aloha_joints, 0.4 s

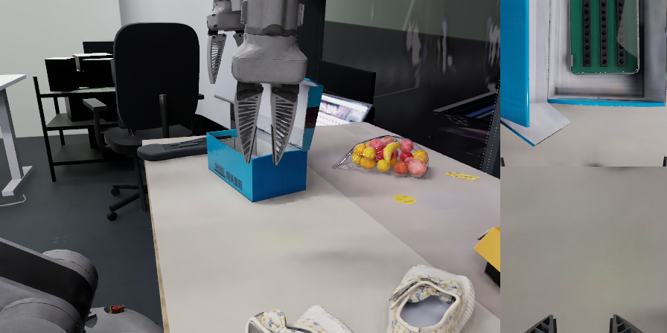R joints 62 -40 -109 -106 41 -64 65, 478 -127 162, -4 6 -100, 100 -8 -5, 35. L joints -95 56 146 -105 -49 49 -64, 484 318 218, 5 -10 -99, -93 -36 -1, 103. Camera 372 -697 358, 14 93 -35, 99 -15 0
[-1.650, 0.984, 2.540, -1.829, -0.851, 0.847, -1.110, 0.86, 1.080, -0.699, -1.906, -1.852, 0.712, -1.115, 1.142, 0.29]

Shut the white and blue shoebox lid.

[-1.533, 0.803, 2.484, -1.635, -0.904, 0.753, -1.148, 0.87, 1.158, -0.774, -1.998, -1.843, 0.756, -1.122, 1.148, 0.30]
